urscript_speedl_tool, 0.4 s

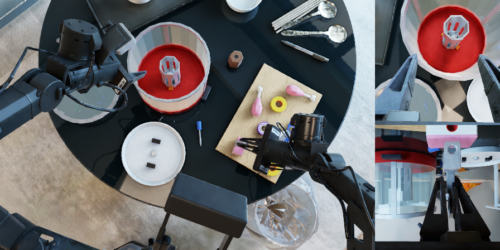R 140 870 93, -71 66 26, -34 0 -94, 7. L -121 725 261, 53 73 43, 62 0 -78, 66. Camera 960, 0 99 16, 100 0 0

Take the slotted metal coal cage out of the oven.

speedl(in_tool([0.000, 0.000, 0.000, 0.00, 0.00, 0.00]), a=5) # right
rq_move(255) # right
speedl(in_tool([-0.019, 0.026, 0.104, 0.02, -0.04, -0.01]), a=5) # left
rq_move(86) # left
